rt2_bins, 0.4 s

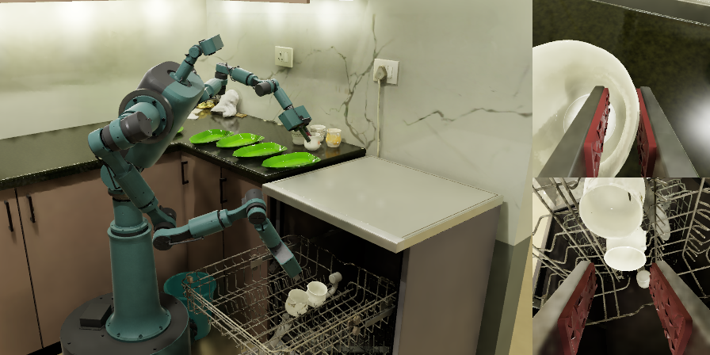R 454 -257 -176, 36 39 -85, -52 84 16, 29. L 475 469 52, 58 -33 -75, -50 -87 0, 13. Camera 520 -1715 671, -10 93 -34, 99 10 0

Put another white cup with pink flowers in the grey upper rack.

0 90 171 190 130 110 172 168 117 109 173 129 131 120 255
